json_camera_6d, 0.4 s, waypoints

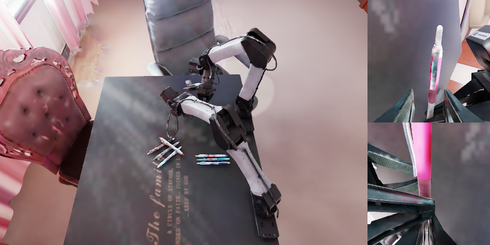R 95 -84 1125, -16 93 33, 46 -23 86, 8. L 55 -93 1135, 45 -21 87, 33 -86 -38, 36. Camera 948, 0 -57 -82
{"right": {"position": [0.095, -0.084, 1.125], "rotation": [-0.871, -0.292, 0.396, 0.465, -0.226, 0.856], "gripper": 0.008}, "left": {"position": [0.055, -0.093, 1.135], "rotation": [-0.829, -0.456, 0.324, 0.327, -0.865, -0.381], "gripper": 0.036}}

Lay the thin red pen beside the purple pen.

{"right": {"position": [0.093, -0.085, 1.125], "rotation": [-0.871, -0.299, 0.390, 0.462, -0.227, 0.858], "gripper": 0.002}, "left": {"position": [0.058, -0.093, 1.134], "rotation": [-0.828, -0.455, 0.329, 0.326, -0.867, -0.378], "gripper": 0.003}}
